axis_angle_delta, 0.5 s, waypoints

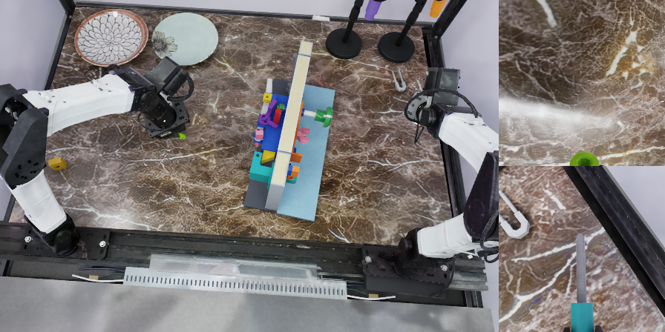R 377 -459 94, 56 -31 -77, -49 -87 0, 12. L 291 162 58, 11 -24 -97, 36 -89 26, 15. Camera -156 -26 926, 39 1 -92, 6 -100 2

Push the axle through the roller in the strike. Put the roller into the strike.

right position: -0.2 0.0 8.1; rotation: -0.94 -0.33 -0.04 0.6; gripper: 0.0
left position: -1.2 -1.9 1.3; rotation: -0.63 -0.42 -0.66 14.6; gripper: 0.0
